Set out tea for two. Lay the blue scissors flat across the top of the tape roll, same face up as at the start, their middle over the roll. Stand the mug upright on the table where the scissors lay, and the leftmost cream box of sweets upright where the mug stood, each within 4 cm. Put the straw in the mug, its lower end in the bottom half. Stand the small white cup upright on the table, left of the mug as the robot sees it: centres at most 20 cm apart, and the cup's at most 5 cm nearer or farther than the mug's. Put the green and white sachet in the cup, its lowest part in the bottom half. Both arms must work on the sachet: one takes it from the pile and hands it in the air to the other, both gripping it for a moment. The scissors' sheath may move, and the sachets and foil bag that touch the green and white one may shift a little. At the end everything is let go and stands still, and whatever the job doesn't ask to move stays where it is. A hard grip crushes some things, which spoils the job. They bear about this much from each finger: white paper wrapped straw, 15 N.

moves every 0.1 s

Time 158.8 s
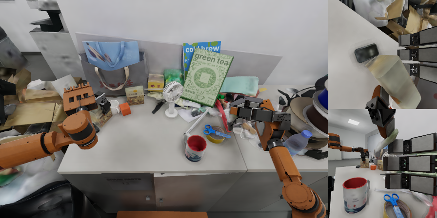C546 R564606351400503505495419441011e571631211 L421645385519598494406520529055e369602298 E500546

L500501502500500500485
L499500502500500500481
L499500501500500500484
L500500500500500500480
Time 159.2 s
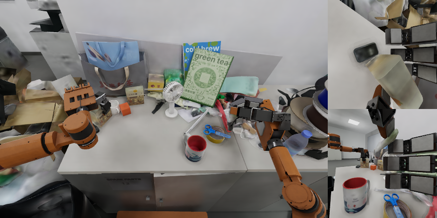C546 R564606351400503505495419441011e571631211 L421646385519598493406520529022e369602298 E500546

hold
hold
hold
hold
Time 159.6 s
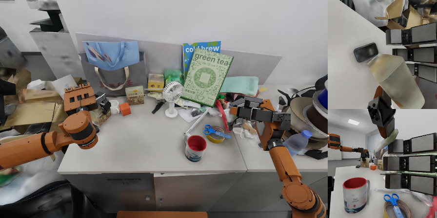C546 R564606351400503505495419441011e571631211 L421646385519598493406520529021e369602298 E500546

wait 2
L500498500
L500496500
L499487500
L500479500
L500472501
